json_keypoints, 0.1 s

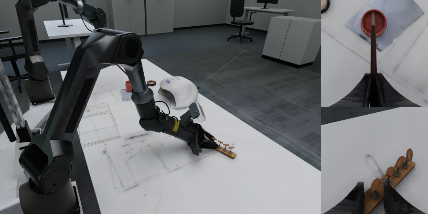R 459 -279 20, 79 -41 -46, -46 -89 0, 21. L 338 324 141, 18 -25 -95, -82 -57 0, 6. Camera 58 -661 458, 42 76 -50, 88 -48 0
{"right": {"points": [364.0, -229.5, 74.9, 468.2, -260.6, 20.2, 449.2, -296.9, 20.0]}, "left": {"points": [316.8, 354.6, 254.8, 327.2, 317.0, 140.6, 348.6, 331.8, 140.6]}}

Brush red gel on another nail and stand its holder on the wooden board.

{"right": {"points": [355.9, -226.7, 79.9, 459.4, -259.1, 25.1, 441.8, -292.8, 24.9]}, "left": {"points": [316.8, 354.5, 254.9, 329.7, 318.7, 140.6, 346.1, 330.1, 140.6]}}
